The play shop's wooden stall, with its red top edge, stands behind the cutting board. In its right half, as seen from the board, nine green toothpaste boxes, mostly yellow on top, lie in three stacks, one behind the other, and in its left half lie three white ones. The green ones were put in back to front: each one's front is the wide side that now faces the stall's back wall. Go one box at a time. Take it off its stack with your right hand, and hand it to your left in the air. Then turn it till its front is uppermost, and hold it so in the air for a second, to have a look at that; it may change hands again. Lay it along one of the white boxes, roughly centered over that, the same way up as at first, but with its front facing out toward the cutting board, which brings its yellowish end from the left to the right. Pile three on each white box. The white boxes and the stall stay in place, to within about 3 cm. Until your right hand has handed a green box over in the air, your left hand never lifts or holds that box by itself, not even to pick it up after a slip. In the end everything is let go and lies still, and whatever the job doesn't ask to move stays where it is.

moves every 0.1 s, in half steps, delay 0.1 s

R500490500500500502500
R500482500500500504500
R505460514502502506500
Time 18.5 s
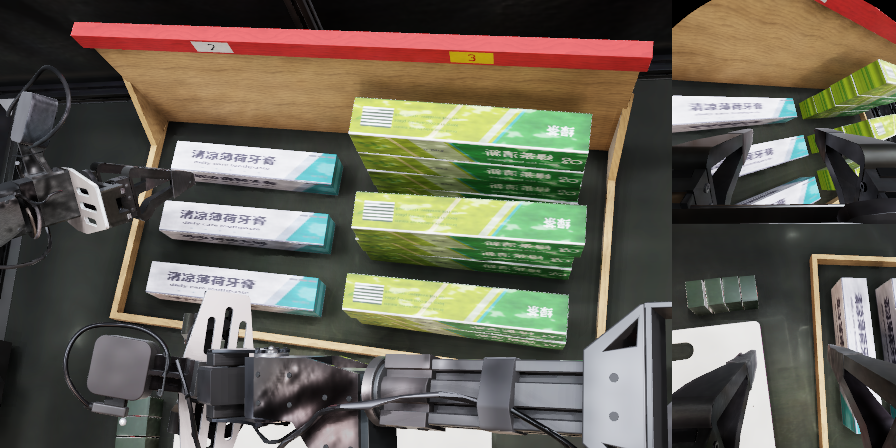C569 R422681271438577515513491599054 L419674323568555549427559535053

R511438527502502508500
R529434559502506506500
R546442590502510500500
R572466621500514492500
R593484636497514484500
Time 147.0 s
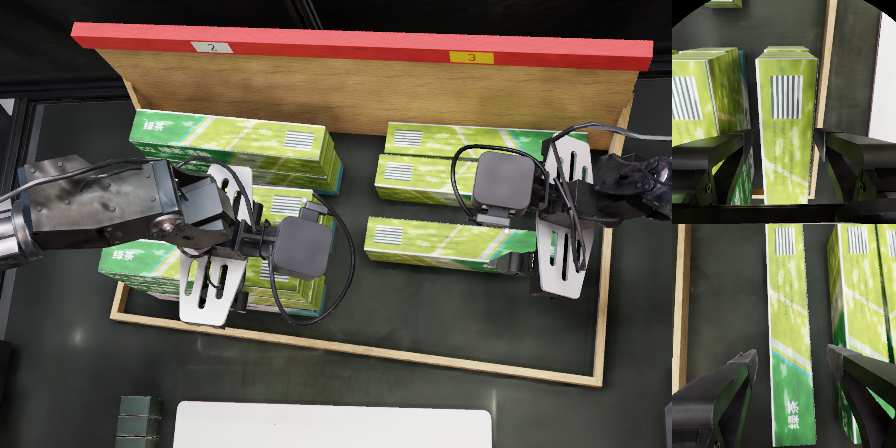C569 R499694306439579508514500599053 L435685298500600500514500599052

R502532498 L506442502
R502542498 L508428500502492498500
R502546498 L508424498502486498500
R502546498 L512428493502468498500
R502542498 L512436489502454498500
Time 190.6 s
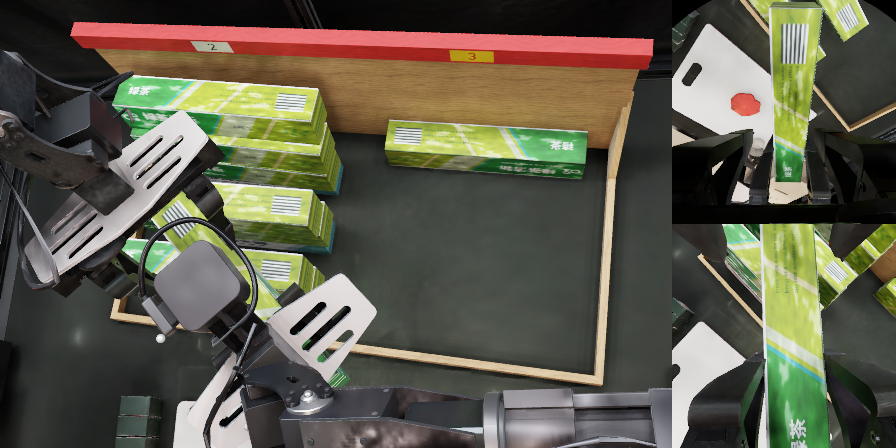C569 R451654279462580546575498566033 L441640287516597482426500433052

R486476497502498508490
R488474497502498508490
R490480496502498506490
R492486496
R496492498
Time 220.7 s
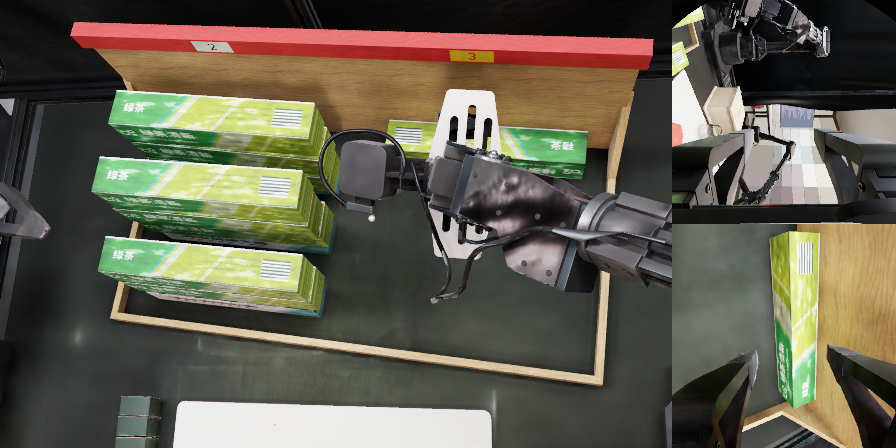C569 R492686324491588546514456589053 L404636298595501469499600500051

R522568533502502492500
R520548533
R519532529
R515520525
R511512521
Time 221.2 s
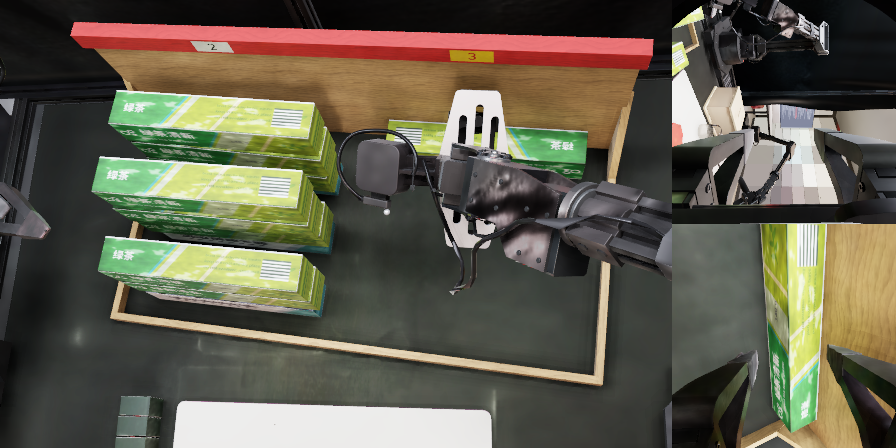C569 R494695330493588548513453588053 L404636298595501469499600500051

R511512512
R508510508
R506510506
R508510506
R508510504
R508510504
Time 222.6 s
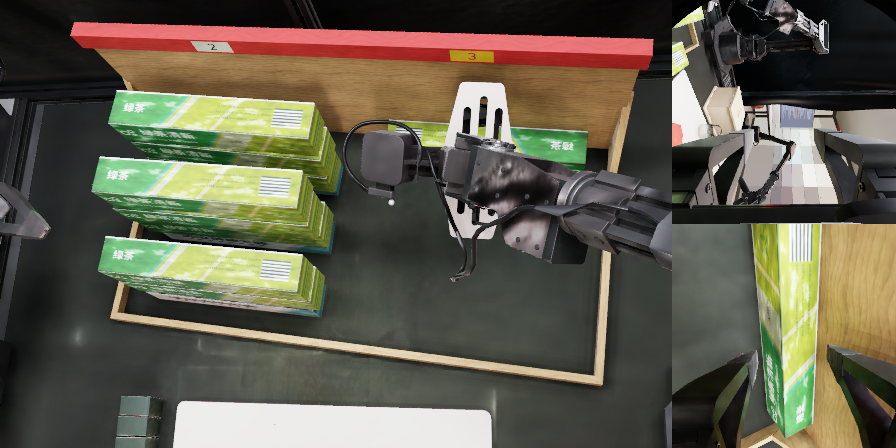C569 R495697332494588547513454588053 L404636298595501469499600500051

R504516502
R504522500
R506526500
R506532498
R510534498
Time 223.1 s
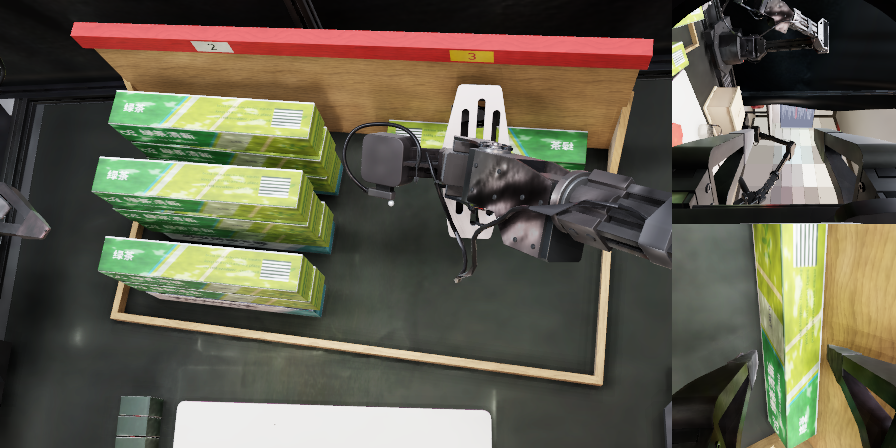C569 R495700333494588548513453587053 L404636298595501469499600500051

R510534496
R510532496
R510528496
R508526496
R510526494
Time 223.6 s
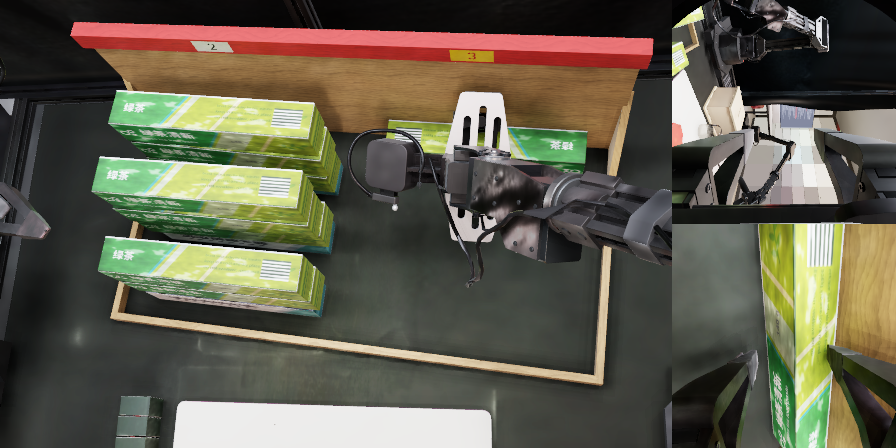C569 R495704334493587549513452587053 L404636298595501469499600500051

R512524493
R509522486
R511522481
R509522474
R509520470
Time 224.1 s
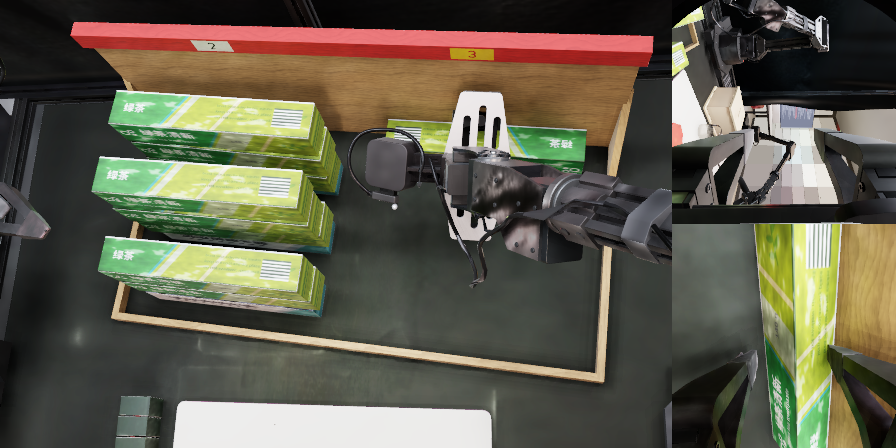C569 R495705334492586550513451586053 L404636298595501469499600500051

R508520462
R508522454494502496500
R506522450494500496500
R503522448494500494500
R506524450494498494500
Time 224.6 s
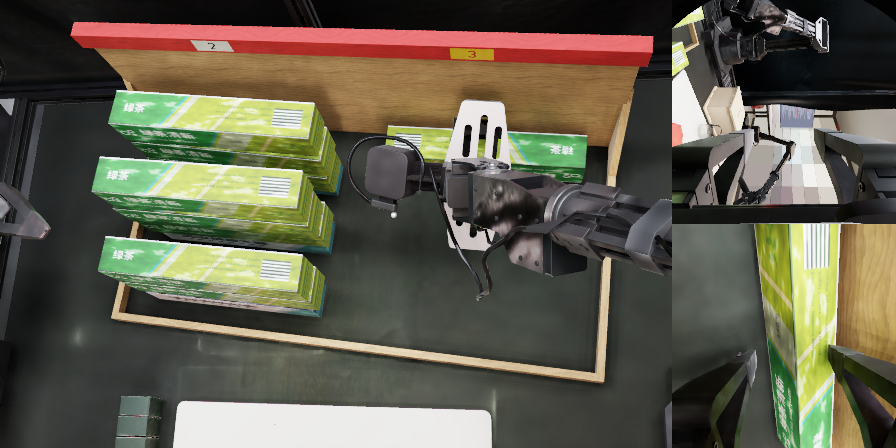C569 R494705331492586550515451586054 L404636298595501469499600500051

R506524454494498494500
R506524458494498494500
R504524462494498494500
R504522464494498494500
R506522468494498494500
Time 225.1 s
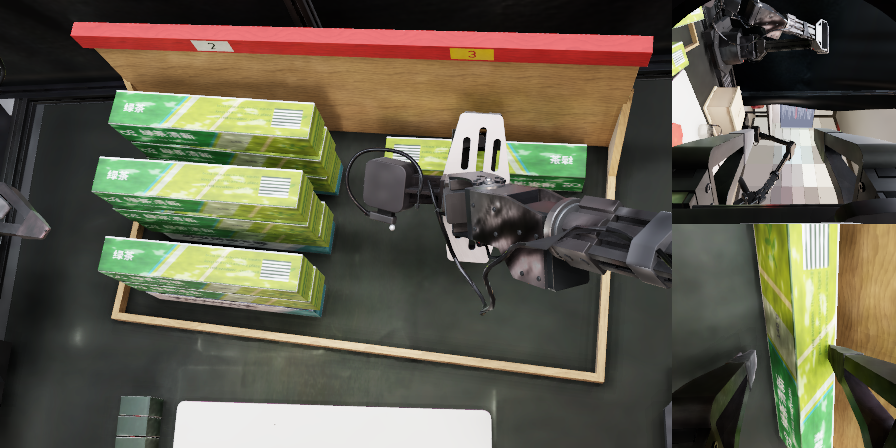C569 R494705329493586550515451586055 L404636298595501469499600500051

R506522468494498496500
R506522468494500496500
R509522470494500494500
R507524470494498494500
R507522472494498494500
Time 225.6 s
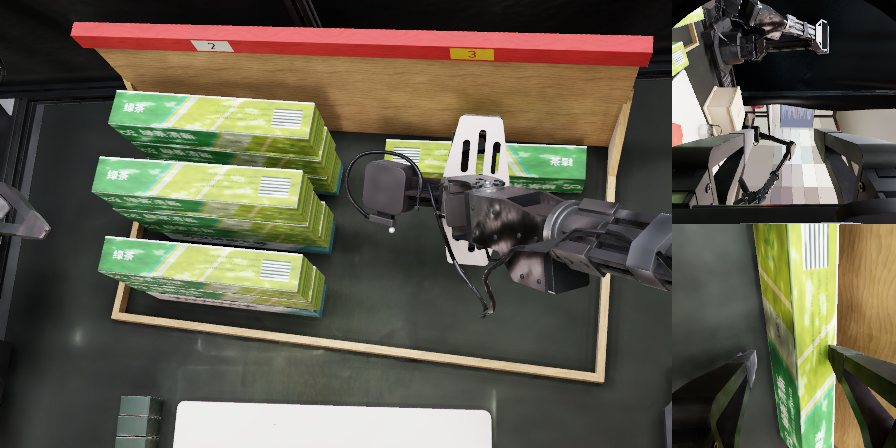C569 R494705328493586550515451586055 L404636298595501469499600500051

R507522472494498494500
R507520472494498496500
R507520472494498496500
R507520474494498494500
R507522474494498494500
R509522472494500494500
R507520474494500496500
R507522474494498494500
R507520474496498496500
R507522474494498496500
R507522472494498494500
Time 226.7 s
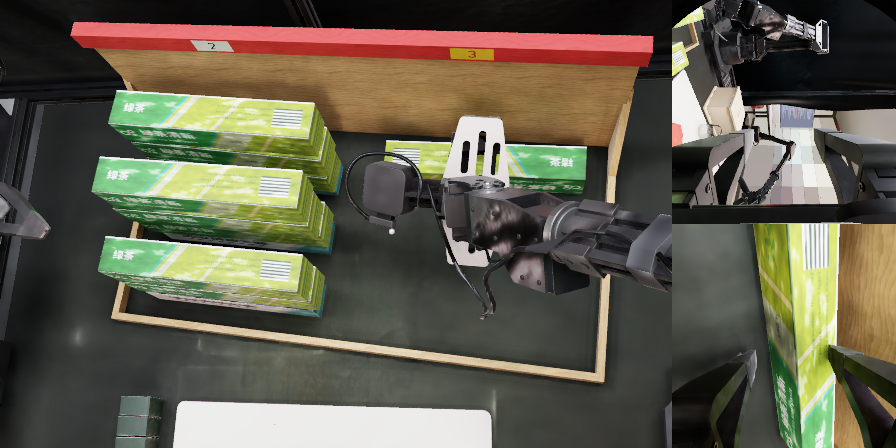C569 R494705328493586550515451586055 L404636298595501469499600500051

R507522470494500494500
R506520464494500496500
R504520458494498496500
R504522452494498494500
R503524448494498494500
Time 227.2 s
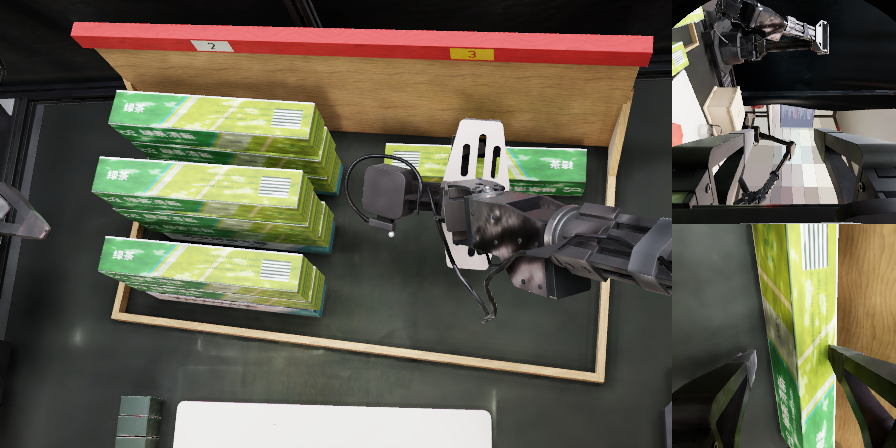C569 R494705326492586550516451586055 L404636298595501469499600500051

R501522444494498494500
R503522442494498494500
R503522440494498494500
R503524440494498494500
R503524440496498494500
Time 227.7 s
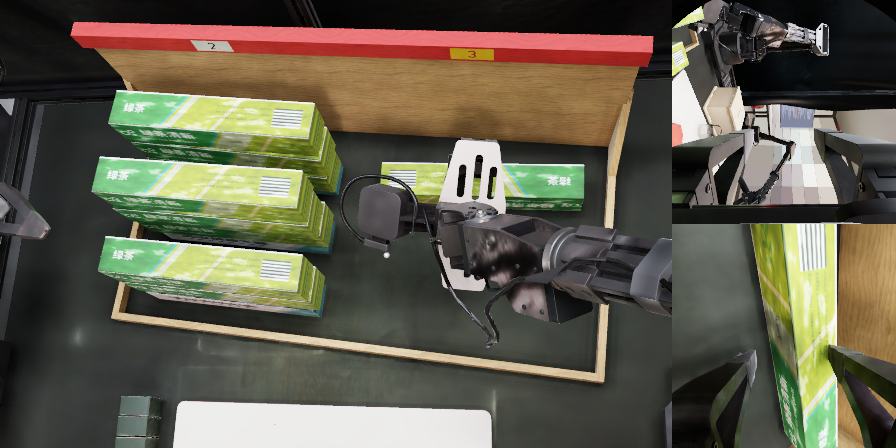C569 R493704321492586550516451586055 L404636298595501469499600500051

R505524440494496494500
R505522442494496494500
R507524446494498494500
R508522452494498494500
R508522456494498494500
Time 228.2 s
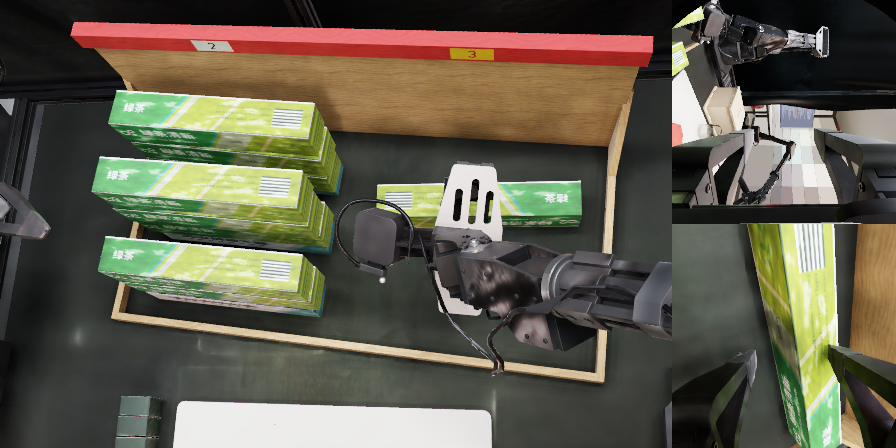C569 R491704315492586550516451586055 L404636298595501469499600500051

R510522461494498494500
R510524465494500494500
R511518471496500494500
R513514477496500494500
R513504483496498494500
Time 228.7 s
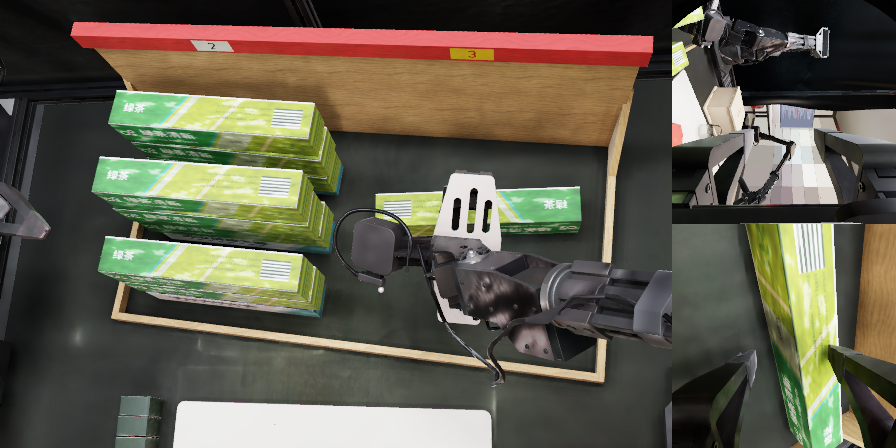C569 R491705313492586550515451586055 L404636298595501469499600500051

R516496491494498494500
R514486491496500496500
R512478495
R510468500496502498500
R508462502490500498500
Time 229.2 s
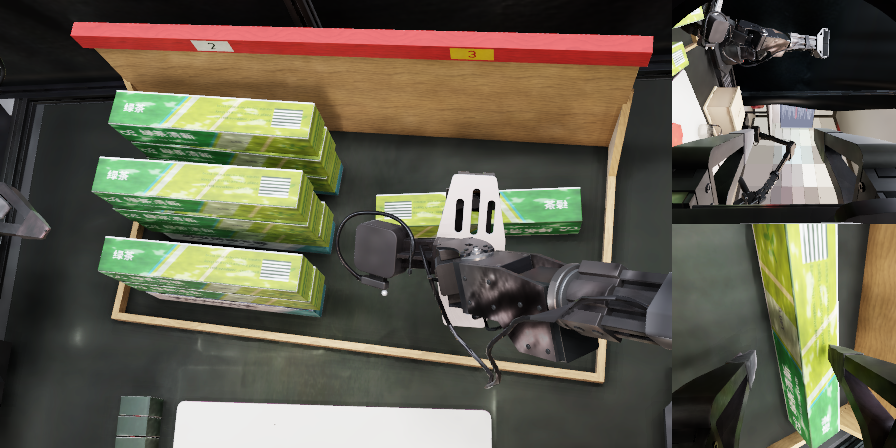C569 R493703311494588547512454588055 L404636298595501469499600500051

R514458507480500501500
R522458509472500503500
R533466514464502504500
R539476516460502504500
R539486516458502504500
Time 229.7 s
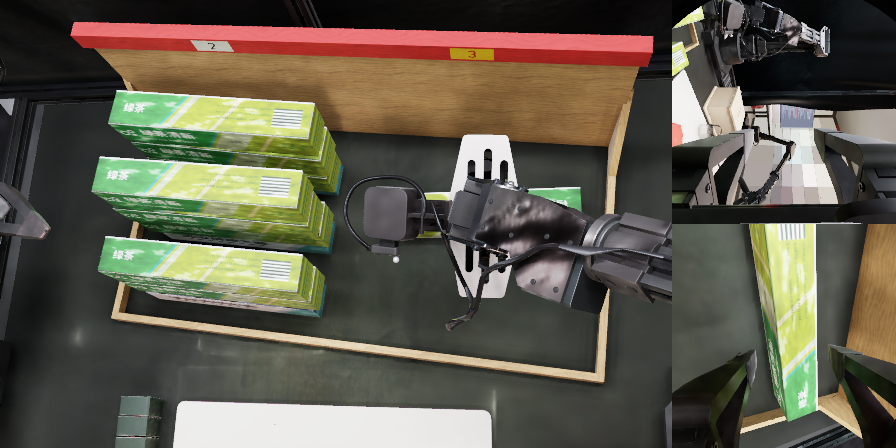C569 R497695313494595530508471595055 L404636298595501469499600500051

R537492514458500502500
R526496509462500502500
R518500503468500502500
R508500498480502501500
R502500496488500501500
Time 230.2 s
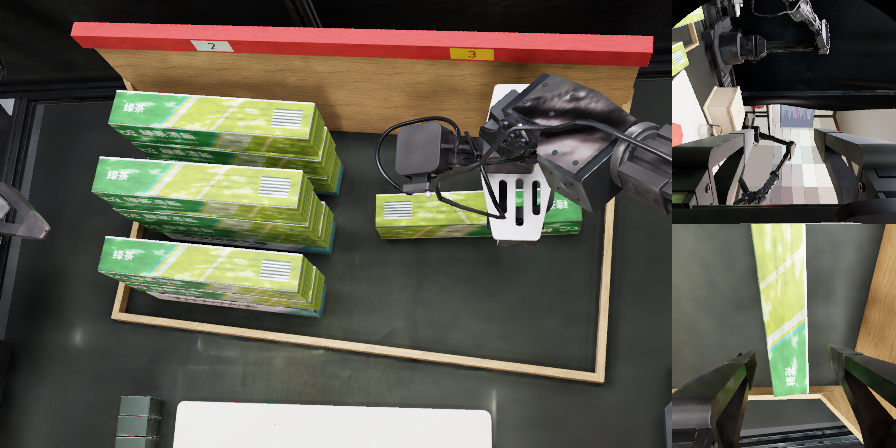C569 R504694317493600504507497600055 L404636298595501469499600500051

R498500494
R498500496
hold
hold
hold
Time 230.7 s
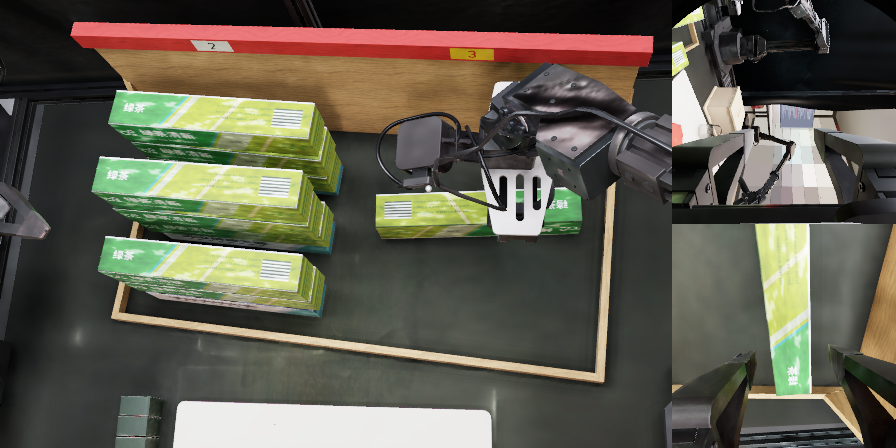C569 R504694316492600500507500600055 L404636298595501469499600500051

hold
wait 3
R500500500500498500500
R502502502500496500500
R502504502500494500500
R500504502
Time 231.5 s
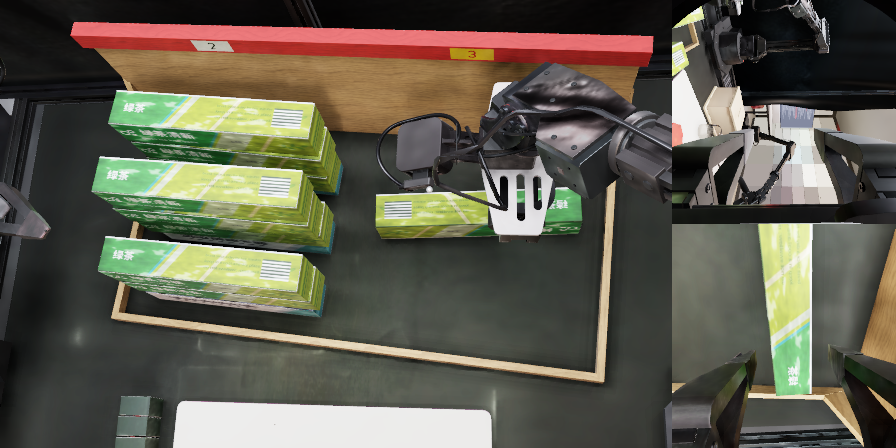C569 R504694316493600499505501600055 L404636298595501469499600500051

R500506502
R498518500
R500528500
R502540498
R504548494
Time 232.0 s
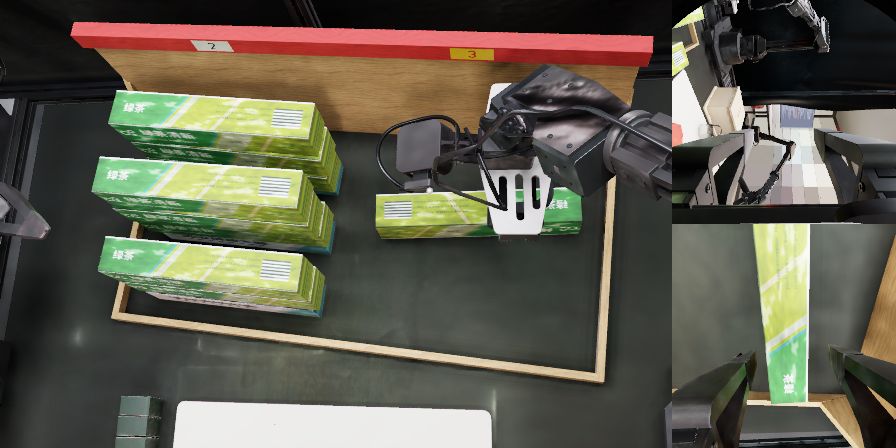C569 R504697317492600500504500600055 L404636298595501469499600500051

R506550494
R506550494
R506540494
R506532492
R506520492
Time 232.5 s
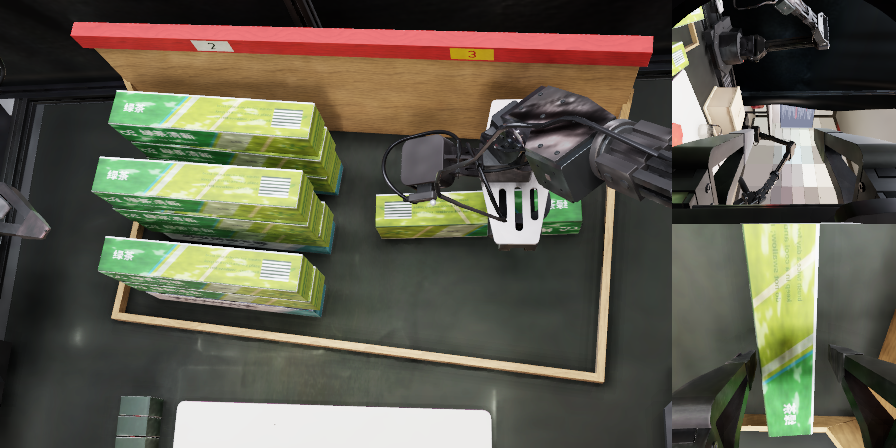C569 R504706318492600500504500600055 L404636298595501469499600500051

R506514492
R506508492
R506506494
R506504492
R506504492
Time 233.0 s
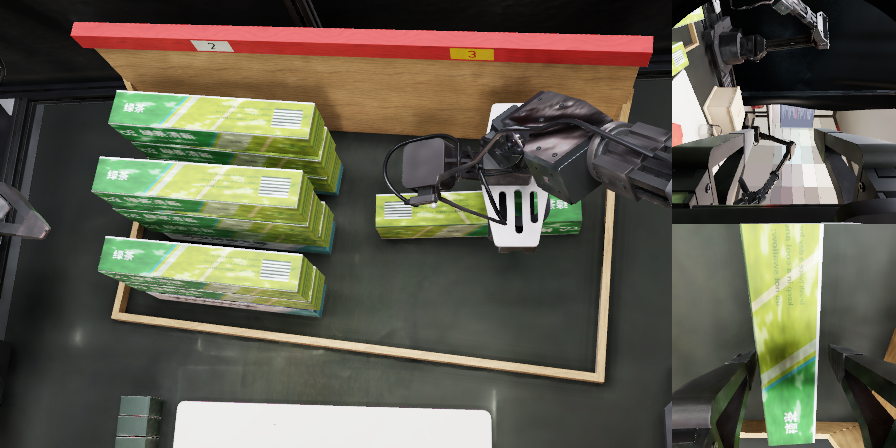C569 R504707317492600500504500600055 L404636298595501469499600500051

R504504494
hold
hold
hold
R498498500500498500470
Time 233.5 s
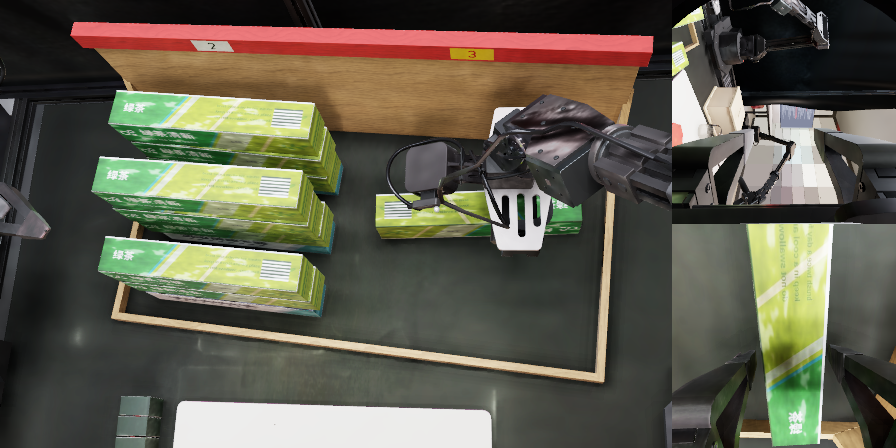C569 R505708317492600499504501600055 L404636298595501469499600500051

R500500500500498500470
R498498500500498500482
R500500500500500500489
R498498500500500500490
R500500502500500500490
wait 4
R498492500
R500488498
R498468494
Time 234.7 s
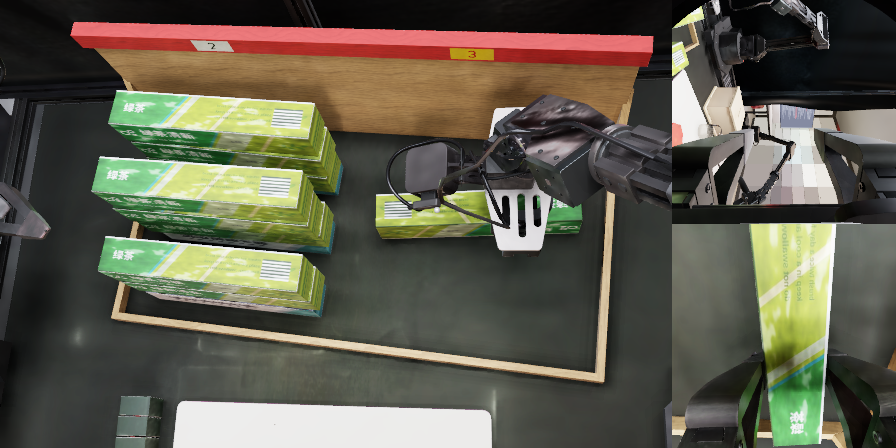C569 R505708316493600499503501600035 L404636298595501469499600500051

R494448494
R483418487
R473398479
R468384465
R468378456
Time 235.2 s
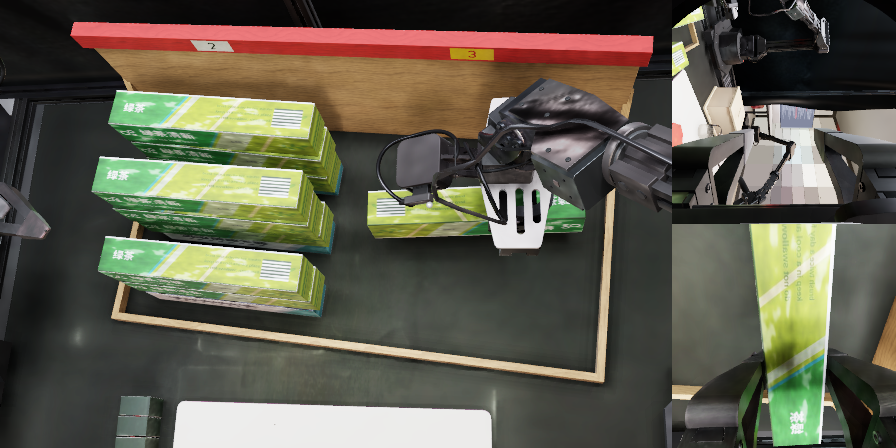C569 R504695313494600498503502600035 L404636298595501469499600500051

R471376443
R475376437
R481382435
R485384433502500504490
R473404439505506512490
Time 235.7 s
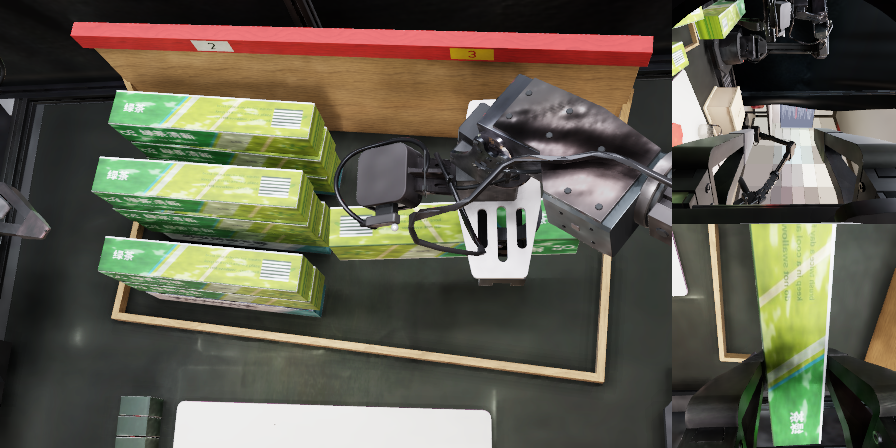C569 R499669300493600498503502600035 L404636298595501469499600500051

R459422444505512520490
R432452455503520530490
R410474462502526538490
R380494472498536548490
R365508475495542556490
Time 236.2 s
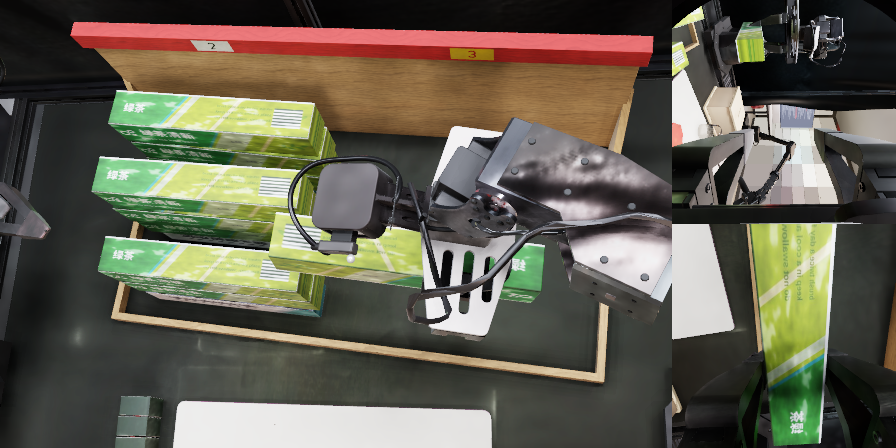C569 R487657289475597503518502598035 L404636298595501469499600500051

R356510471485550563490
R352508467479554569490
R358496461470558574490
R366486458464558576490
R386474461456558578490
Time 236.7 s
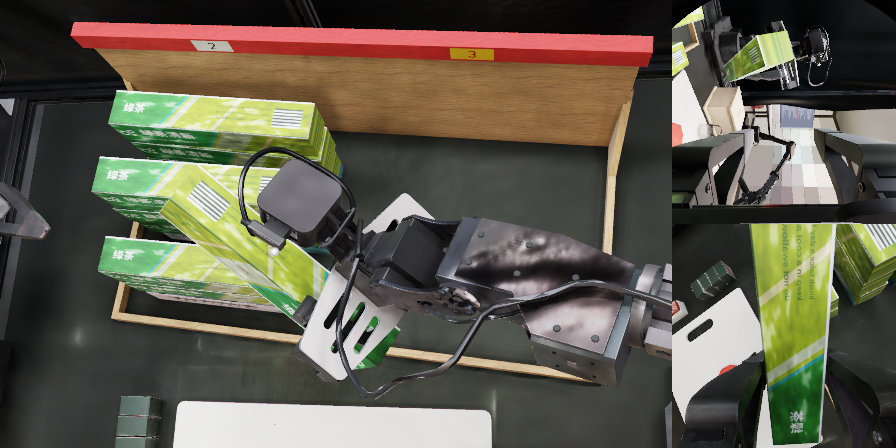C569 R457658282434575509550534580035 L404636298595501469499600500051

R402466467452556578490
R429460475452552576490 L502500500
R449458480452548574490 L506500500
R471458485455542570490 L522506497
R485460487459534566490 L540508496
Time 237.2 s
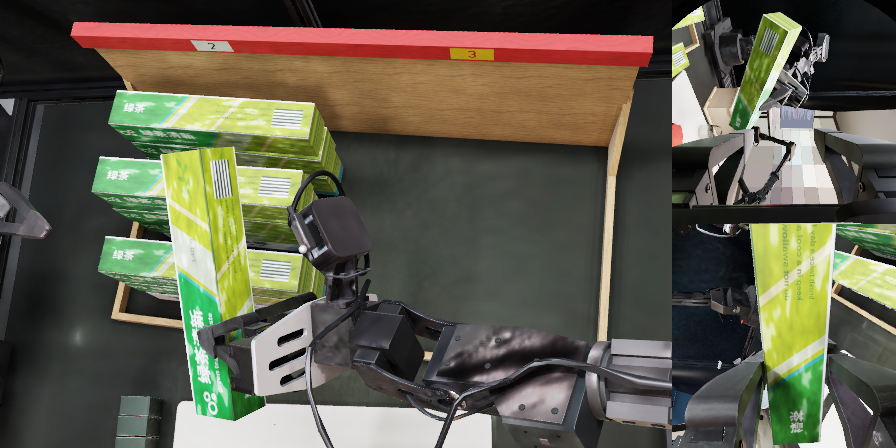C569 R439651276409534523540586533035 L404636299595501469499600500051

R500464490465528558490 L564514493
R508468492470522549490 L578514494
R510474494480516539490 L590514494
R510482494485512531490 L596514495
R508488494493506518490 L594512497
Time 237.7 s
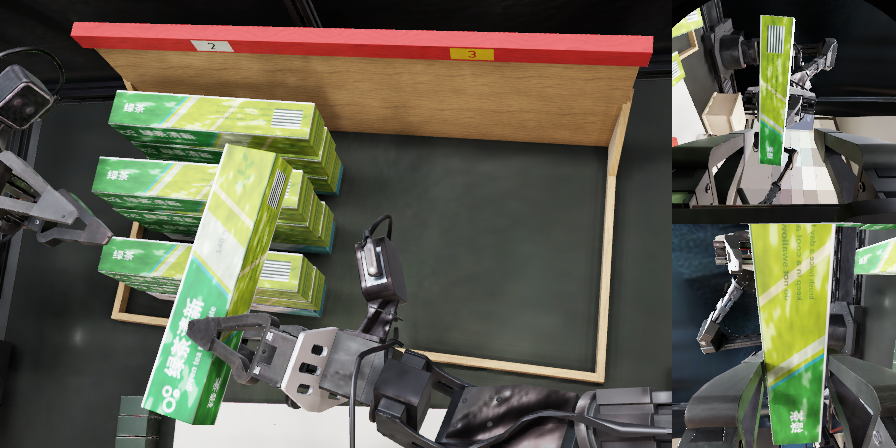C569 R440644276407506537507600502035 L419640297595501469498600499051

R504494494498502510490 L590512496
R502498494 L572508497
R500500492 L556504497
R500500490 L534496498
R498500490 L518492501
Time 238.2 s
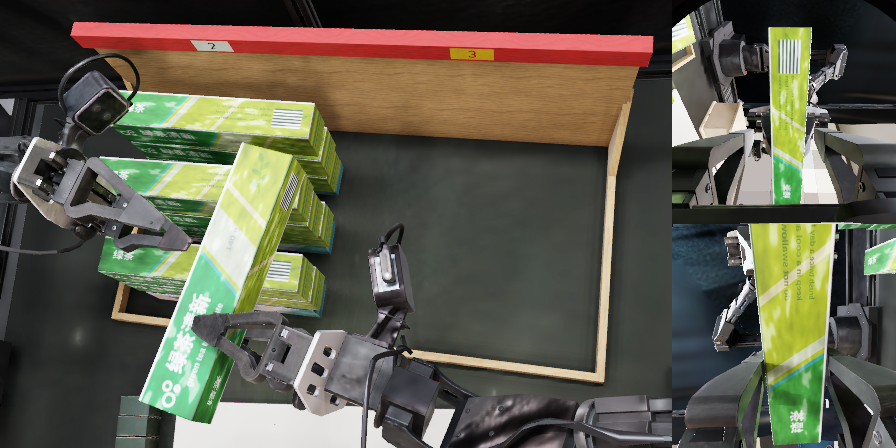C569 R441643276408501539500600498035 L434644297595502469498600499051

R498500492 L508490500
L506490498
L504488498
L504488498
L504490498
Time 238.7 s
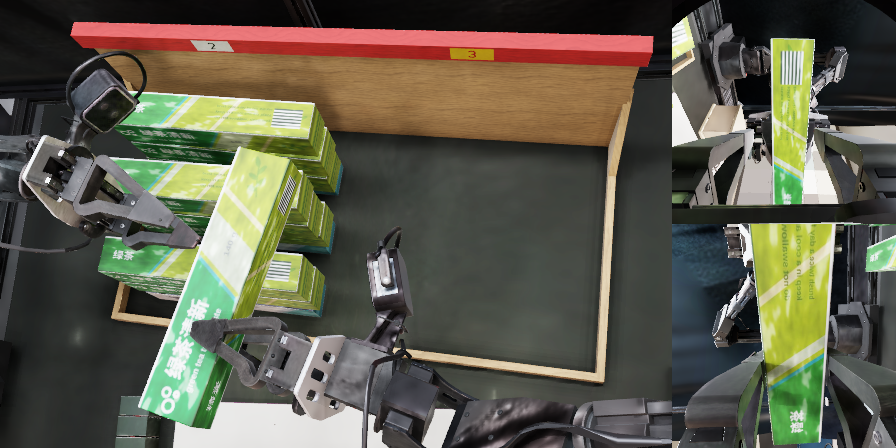C569 R440643275408500539500600499035 L436644297595501469498600499051

L502492498
L500494500
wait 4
L502498498
L504498498500500502500
L506498500502502502500
L506498502
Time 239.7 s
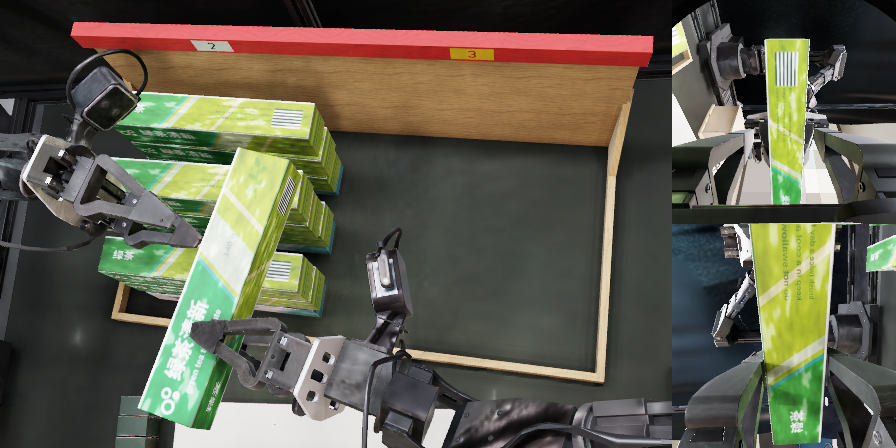C569 R440643275408500539500600499035 L436643297595501468499600501051

L510500500
L516504497498500504500
L528506493
L536508490
L543510488
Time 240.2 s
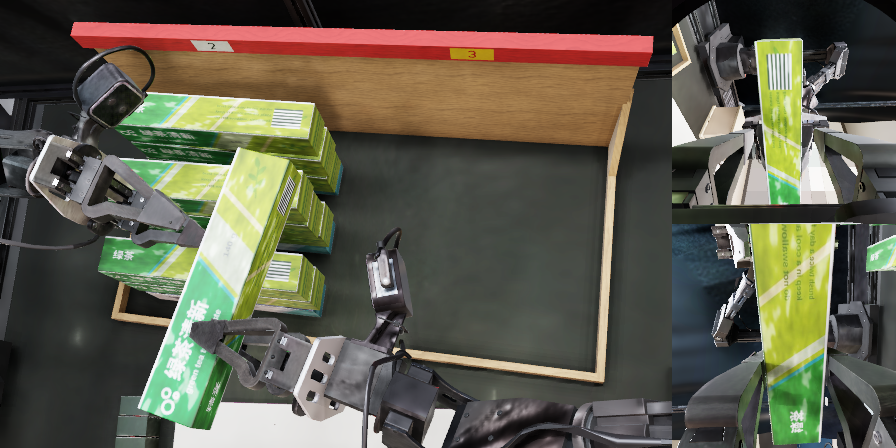C569 R440643275408500539500600499035 L440642296595502468499600503051

L545510488
L542510490
L536508492
L522508499
L512506501
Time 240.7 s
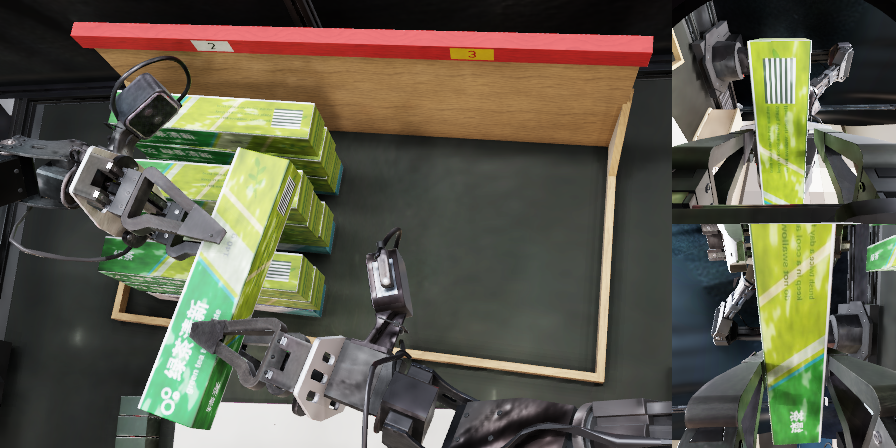C569 R440643275408500539500600499035 L448642293594503467498600502051

L506508504
L504508504
L504508504
L502508502
L502504502
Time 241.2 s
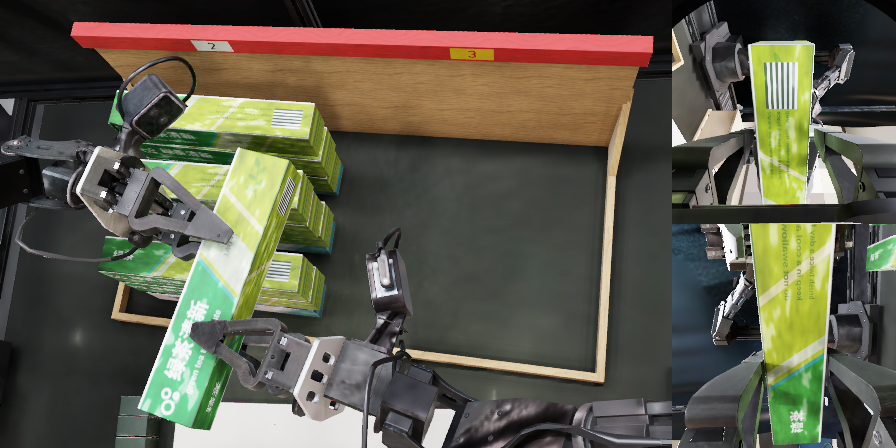C569 R440643275408500539500600499035 L449643293595503468498600502051

L502504500
L500504500498500500472
L500500500500500500472
L500500500500500500483
L500500500500500500491
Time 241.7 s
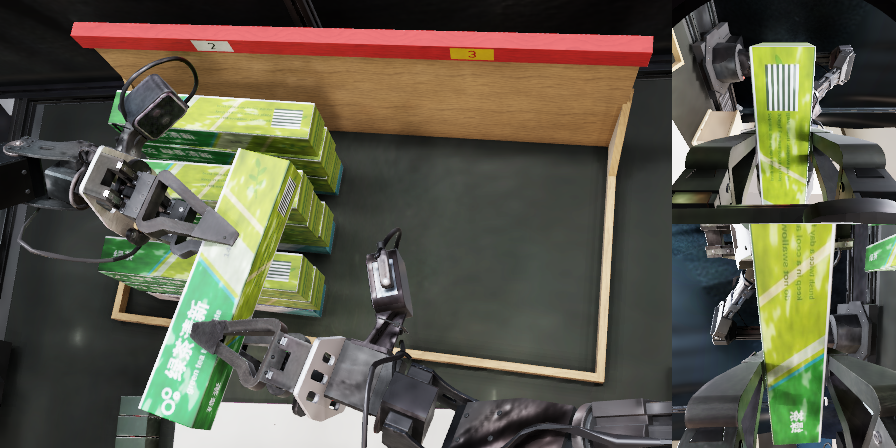C569 R440643275408501539500600499035 L449643293595503468498600501033

L500500500500500500491
L500502500500500500491
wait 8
R502498500500500500519
R502498500500500500519
R500500500500500500514
R500506502
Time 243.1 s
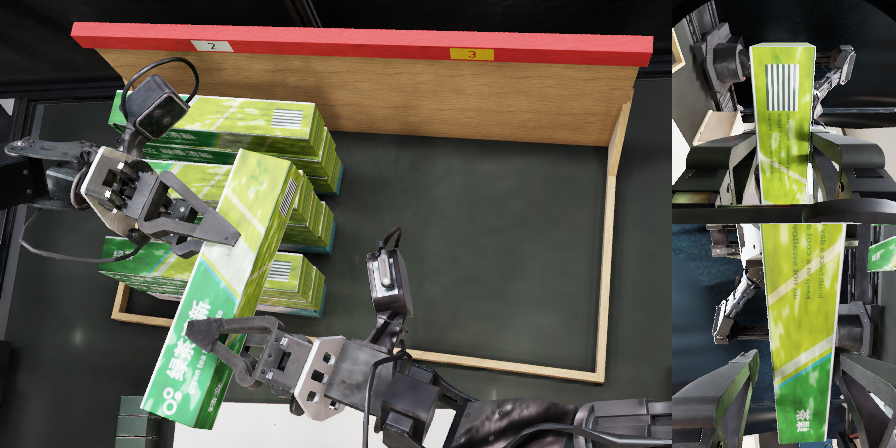C569 R440642275408500539500600500051 L449644293595503468498600501033

R500506502
R500506500
hold
R510504496
R518502491
R539498484
R555494477
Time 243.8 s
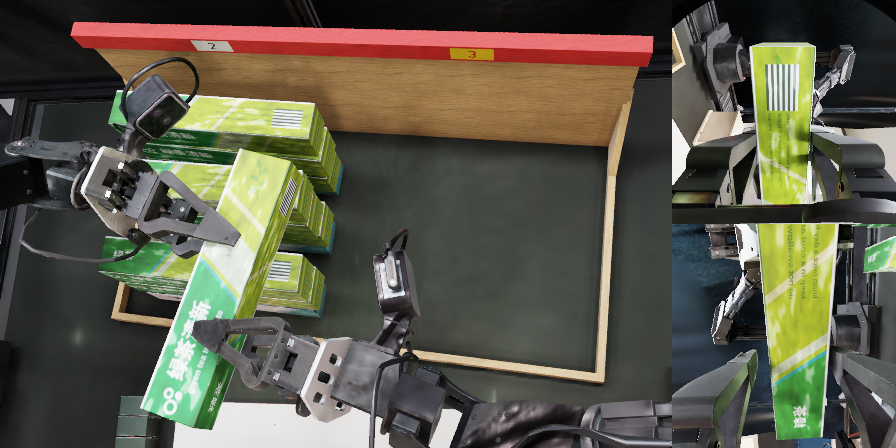C569 R443643274408501539500600500052 L449644293595503468498600501033

R565498477
R567502477
R553506483 L498498498
R539508488 L496498498
R522510501504502494500 L492492496
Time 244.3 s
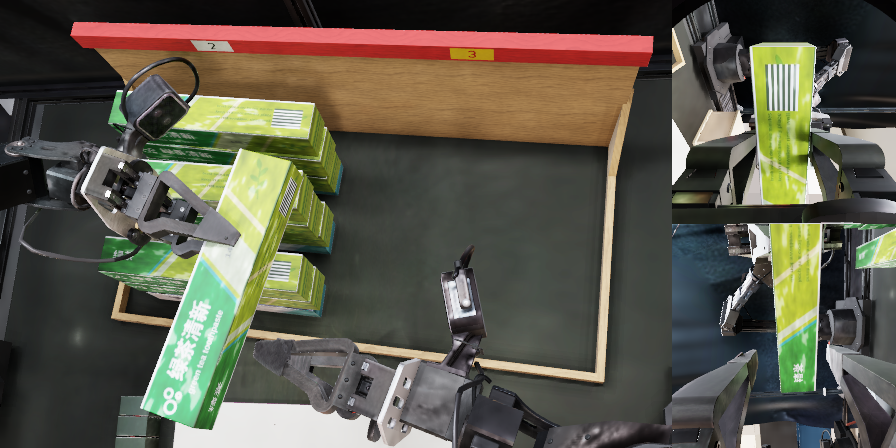C569 R455642270408500539500600500053 L449644293595503468498600501033

R508514510508502490500 L488488493
R503524528513502477500 L483480489500498498490
R502532544519504469500 L481476489
R507538568526506459500 L484478491
R508538576532504452500 L488482493500498496490
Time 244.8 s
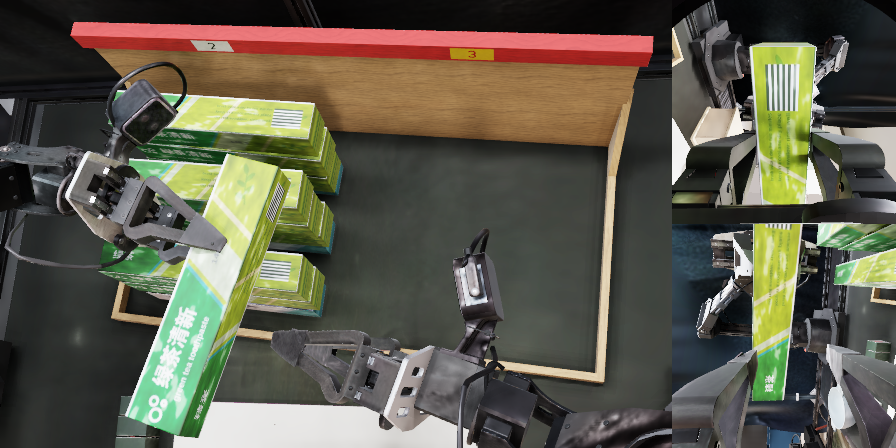C569 R458646275409509540515598511053 L447642291595503469497600500033

R514540583535498444500 L492488496
R522540587537494438500 L496492498
R534538586537486436500 L498494498
R540534582535478436500 L498492498
R550524576533470442500 L498492498
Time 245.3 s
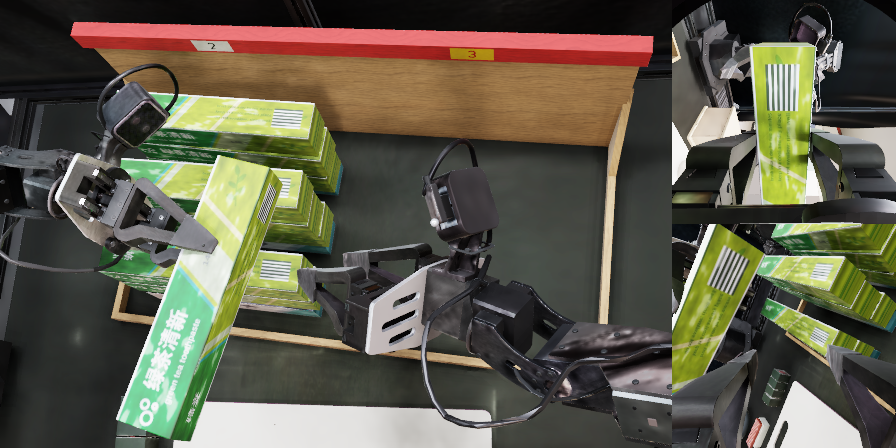C569 R463656292417537542554572543053 L446641291595502469498600499033

R555516567533464446500 L498494498
R561506555534454452500
R562496545528452461500
R560482533525450471500
R557478523525450477500
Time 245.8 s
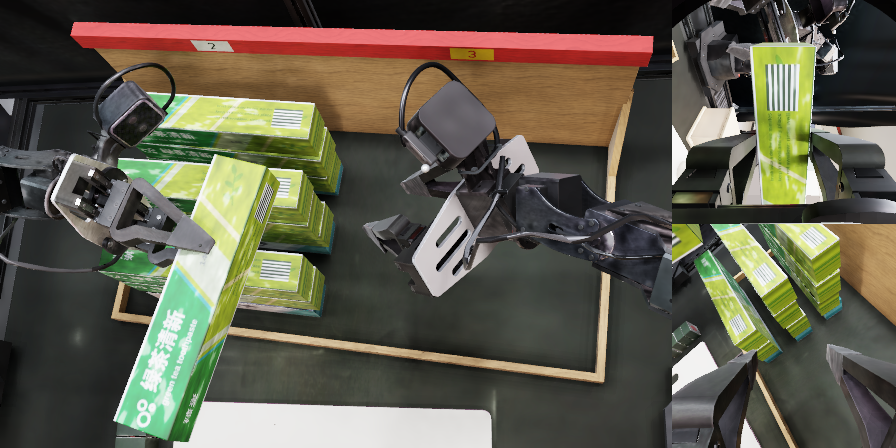C569 R477660305425559530554529579053 L445640291595501469499600500033

R551472516523452485500
R547468510522456491500
R538466506518464497500
R532468502514470499500
R520476501508480502500
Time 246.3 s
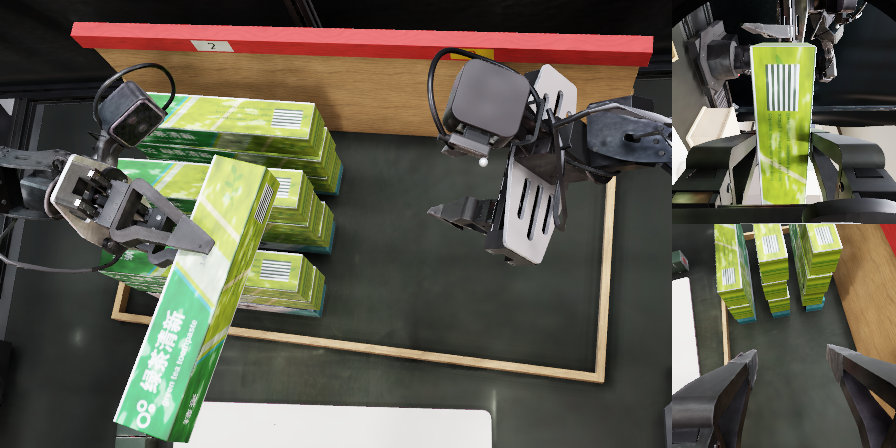C569 R488655308424564515523504597053 L445640291595501469499600500033

R512478501504486504500
R502484502500494504500
R498488504
R496490504496502504500
R494488504496502504500
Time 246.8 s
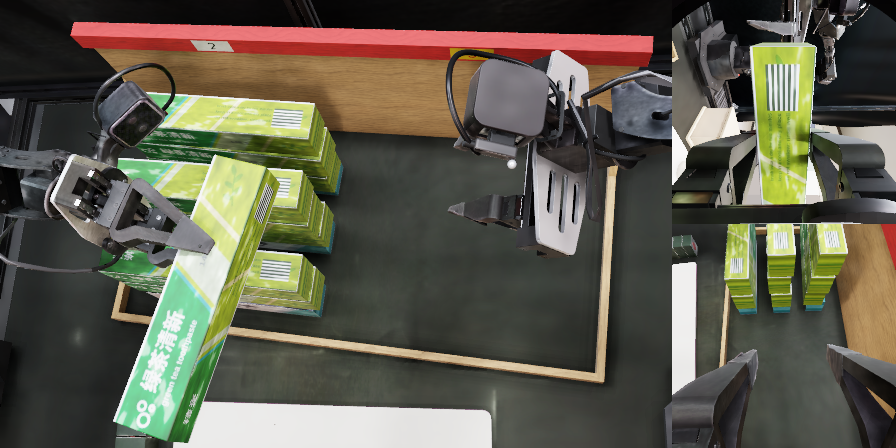C569 R491654308424564512514499599053 L445640291595501469499600500033

R494488504496502504500
R496490504496502504500
R496496502
R498496502
hold
hold
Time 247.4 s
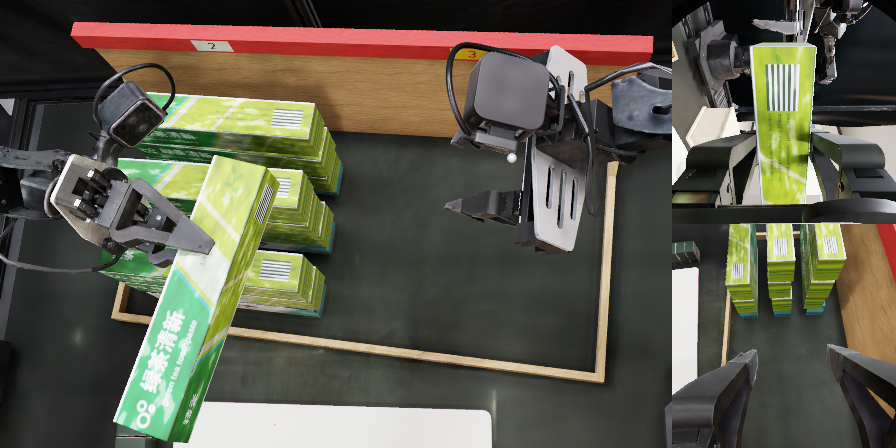C569 R490652308423562511514500599053 L445640291595501469499600500033

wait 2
L498498500502506506490
L498500500502510510490
L496496504509520520490
L493496512513528527490
L489504521524538537490
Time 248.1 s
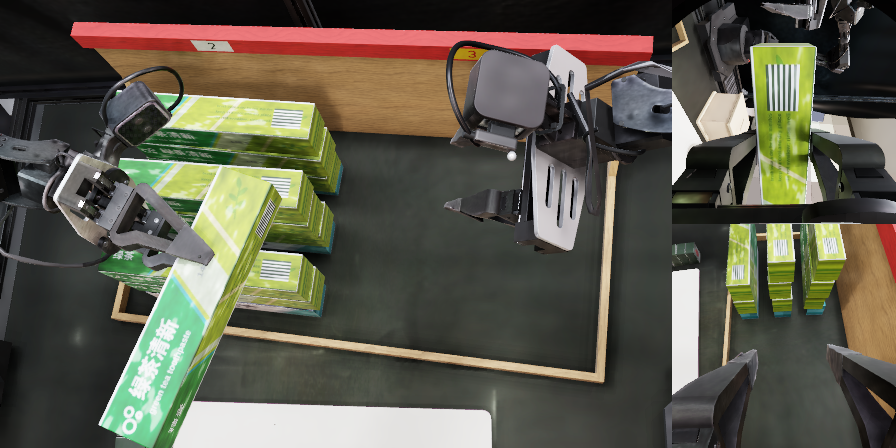C569 R490652308423562511515500599053 L444641289591510460490599502033

L487520523532546546490
L485536523541556552490
L483544525549562556490
L481550525559566553490
L481554523567570551490
